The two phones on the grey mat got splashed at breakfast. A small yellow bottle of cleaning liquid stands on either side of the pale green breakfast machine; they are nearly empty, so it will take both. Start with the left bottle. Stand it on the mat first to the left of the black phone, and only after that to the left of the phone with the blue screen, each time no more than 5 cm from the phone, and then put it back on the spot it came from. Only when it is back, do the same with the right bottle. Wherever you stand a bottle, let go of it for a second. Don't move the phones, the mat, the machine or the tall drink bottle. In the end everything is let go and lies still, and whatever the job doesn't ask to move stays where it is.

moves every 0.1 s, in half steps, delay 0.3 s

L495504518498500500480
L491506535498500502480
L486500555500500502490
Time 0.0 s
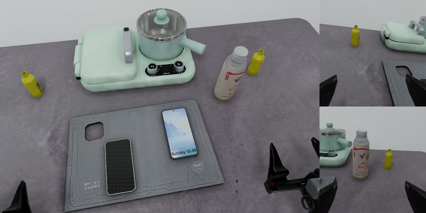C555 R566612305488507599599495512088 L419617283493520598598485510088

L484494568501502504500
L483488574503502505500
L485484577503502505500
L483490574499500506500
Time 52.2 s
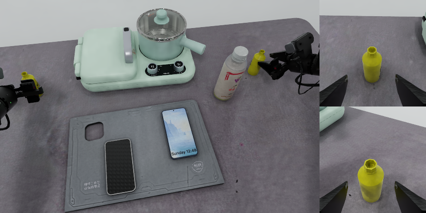C555 R582634389446551567579502562061 L398626355483552584598500520061

R511480481
R503488490
R501492494
R501494496
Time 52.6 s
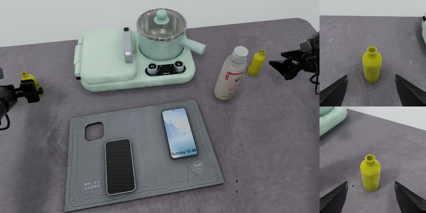C555 R587628384446551567578502562061 L398626355483552584598500520061

R501492496
R500492498
R502492498
R502494498
R502496498
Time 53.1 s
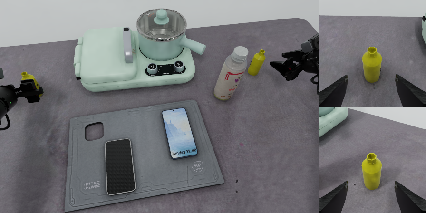C555 R587628383446551566578502562061 L398626355483552584598500520061

hold
hold
hold
hold
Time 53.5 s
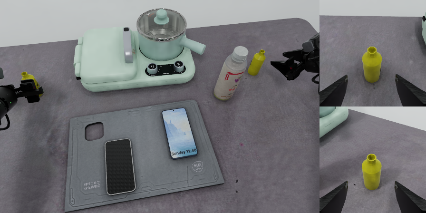C555 R587627383446551566578502562061 L398626355483552584598500520061

hold
hold
hold
hold
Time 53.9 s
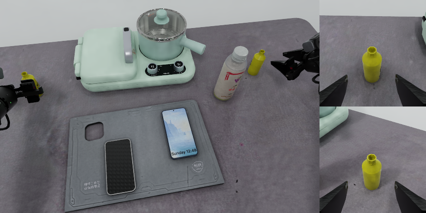C555 R587627383446551566578502562061 L398626355483552584598500520061

hold
hold
hold
hold
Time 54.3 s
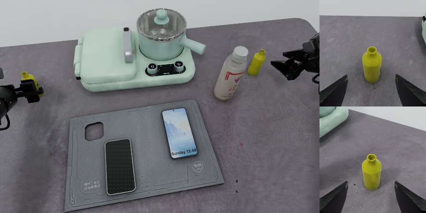C555 R587627383446551566578502562061 L398626355483552584598500520061

hold
hold
hold
hold
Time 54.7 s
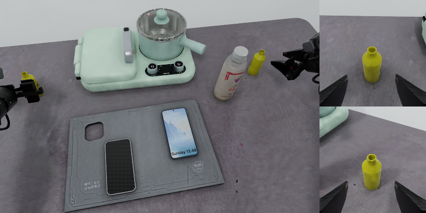C555 R587627383446551566578502562061 L398626355483552584598500520061

done
